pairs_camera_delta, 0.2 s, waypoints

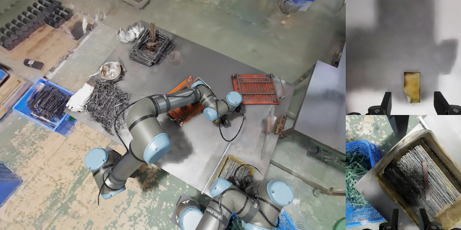R 358 365 867, 1 36 93, -32 -88 35, 28. L 298 29 1178, 0 37 93, 44 84 -33, 57. Camera 1150, 0 -37 -93

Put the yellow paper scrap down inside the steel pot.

R: position x=+0 y=+0 z=+0 rotation rx=+0.0 ry=+0.0 rz=+0.1 grip=-1 | L: position x=+5 y=+7 z=+23 rotation rx=+0.0 ry=+0.0 rz=-0.1 grip=+1
